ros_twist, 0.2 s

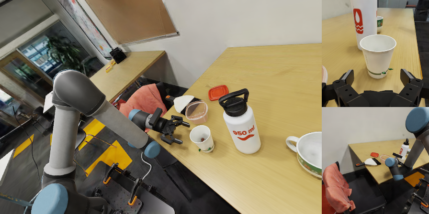R 476 -220 85, 4 -91 -40, -100 -5 0, 85. Camera 184 -628 628, 46 69 -56, 48 -73 -50

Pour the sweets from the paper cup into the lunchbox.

twist: {linear: {x: -0.003, y: -0.069, z: -0.044}, angular: {x: 0.00, y: 0.00, z: 0.00}}
gripper: {position: 0.085}
